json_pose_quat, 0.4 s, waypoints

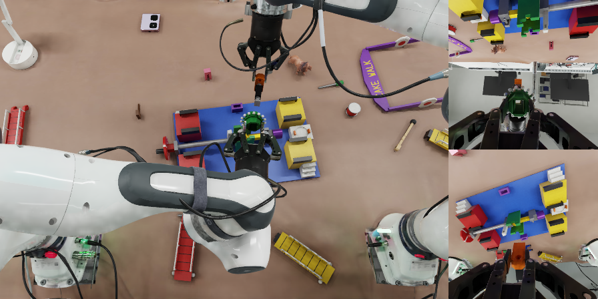R 396 -76 301, -46 4 -89, -13 -99 2, 25. L 233 -50 323, 96 -8 -28, 8 100 -4, 36. Camera -94 15 1027, 35 1 -94, 1 -100 -1
{"right": {"position": [0.396, -0.076, 0.301], "rotation": [0.007, -0.969, 0.065, 0.237], "gripper": 0.025}, "left": {"position": [0.233, -0.050, 0.323], "rotation": [0.597, 0.018, 0.801, -0.039], "gripper": 0.036}}

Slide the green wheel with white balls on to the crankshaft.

{"right": {"position": [0.389, -0.080, 0.310], "rotation": [0.013, -0.968, 0.058, 0.243], "gripper": 0.000}, "left": {"position": [0.236, -0.060, 0.330], "rotation": [0.618, 0.041, 0.784, -0.043], "gripper": 0.000}}
